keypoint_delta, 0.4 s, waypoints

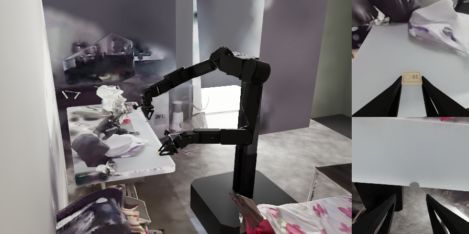R -201 760 2082, 0 100 0, -38 0 92, 57. L -85 786 1570, -87 47 -15, -17 0 99, 36. Camera 798, 0 34 94, 100 0 0

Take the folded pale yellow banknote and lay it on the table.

R501500499497500506501499498 L499499501498502521506502475
